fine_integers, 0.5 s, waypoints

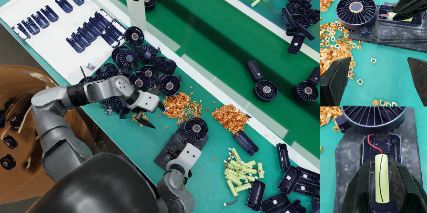R 226 -19 39, 68 20 -71, 16 -98 -12, 20. L 234 112 100, 20 -74 -65, -96 -27 2, 64. Camera 117 -10 708, 23 23 -95, 70 -72 0
22616,-1927,3950,-27499,-1482,-11027,1957,23450,11214,9989,19661,-14784,8938,6445

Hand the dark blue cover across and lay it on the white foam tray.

24227,-3343,6523,-27300,-2388,-11006,2582,23442,11203,9999,19673,-14756,8951,6556
